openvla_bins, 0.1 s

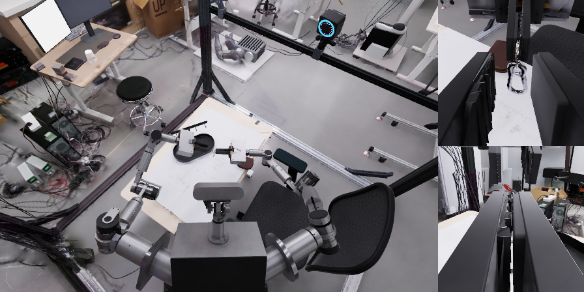R -8 31 1337, -100 -5 2, 5 -84 54, 2. L -79 12 1316, 89 24 38, 1 84 -54, 22. Camera 1348, 1 -53 -84

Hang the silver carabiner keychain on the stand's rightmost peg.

128 128 128 128 128 128 0 135 130 130 128 128 128 75
